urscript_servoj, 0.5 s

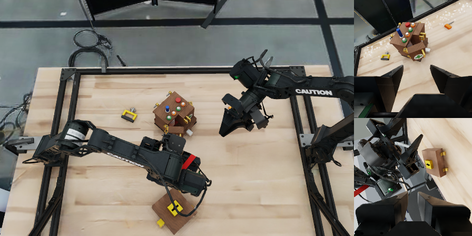R joints -33 86 49 -19 -69 -127, 23 -115 197, -69 66 -29, 0 -41 -91, 14. L joints -16 127 107 -80 -44 -86, 0 48 128, 70 -5 -72, -31 -92 -24, 59. Camera -309 19 1022, 42 1 -91, -1 -100 -1
servoj([-0.5692, 1.5018, 0.8503, -0.3344, -1.2112, -2.2180]) # right
rq_move(209) # right
servoj([-0.2746, 2.2218, 1.8607, -1.3994, -0.7653, -1.5043]) # left
rq_move(65) # left

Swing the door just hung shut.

servoj([-0.2363, 2.1659, 1.6909, -1.2580, -0.8430, -1.3575]) # left
rq_move(66) # left
